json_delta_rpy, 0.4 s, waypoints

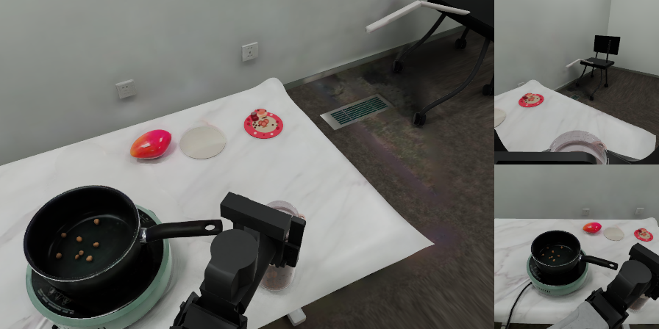R 316 92 185, 96 28 -8, 28 -96 1, 60. Camera 1 -122 745, 49 45 -74, 67 -74 0

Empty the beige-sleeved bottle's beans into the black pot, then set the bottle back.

{"arm": {"position": {"x": -1.4, "y": 6.0, "z": -3.5}, "rotation": {"roll": 1.3, "pitch": -2.4, "yaw": 2.1}, "grip": 0.26}}
